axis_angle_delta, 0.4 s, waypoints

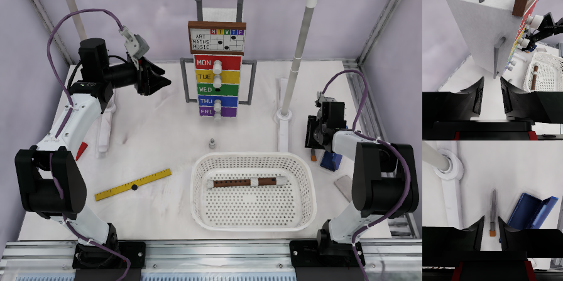R 359 -327 31, 61 -5 -79, -9 -100 -1, 33. L 433 145 282, 46 -87 -20, -89 -47 0, 38. Camera -175 0 944, 51 2 -86, 0 -100 -2

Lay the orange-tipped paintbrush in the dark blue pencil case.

right position: 0.3 -0.3 0.2; rotation: -0.44 -0.71 -0.55 1.8; gripper: 3.3
left position: 0.0 0.0 0.0
